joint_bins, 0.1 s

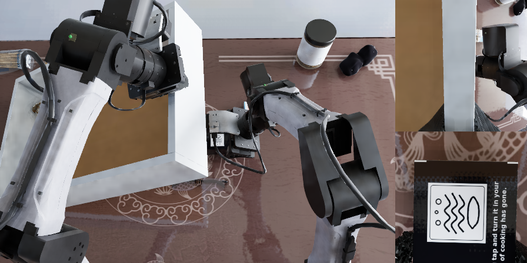R joints 13 115 73 -42 -24 -74, 352 -76 19, 0 42 -91, 100 -4 -2, 71. L joints -22 102 118 -78 19 -30, 354 26 307, 29 -47 -83, -3 -87 49, 15. Camera -4 -1 860, 42 0 -91, -5 -100 -2

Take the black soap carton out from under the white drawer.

128 128 128 128 128 128 169 128 128 128 128 128 128 0
